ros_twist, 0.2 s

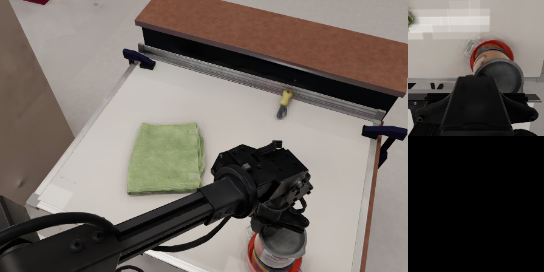R 191 -130 138, 0 0 -100, -3 -100 0, 8. Camera -4 -113 607, 54 20 -82, 35 -94 0

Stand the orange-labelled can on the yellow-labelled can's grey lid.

twist: {linear: {x: -0.007, y: 0.001, z: -0.009}, angular: {x: -0.02, y: -0.03, z: 0.07}}
gripper: {position: 0.000}
